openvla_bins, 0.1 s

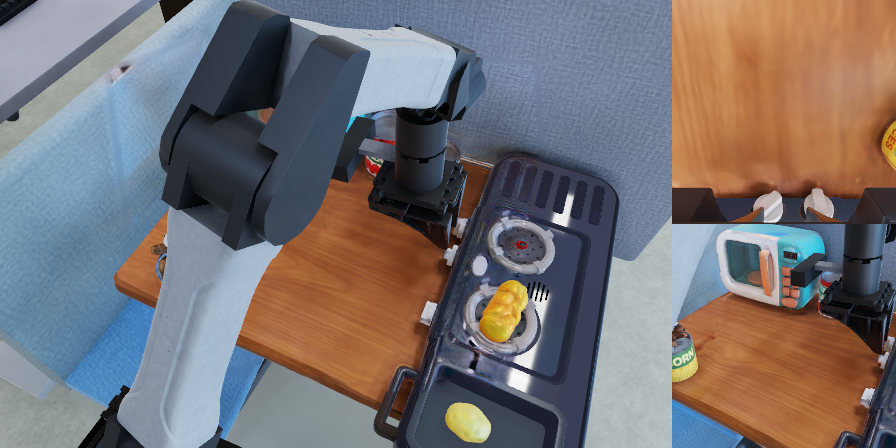R 147 10 668, 8 63 78, 40 -73 55, 37. Camera 577, 0 -61 -79

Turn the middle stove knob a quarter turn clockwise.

128 128 128 128 128 128 131
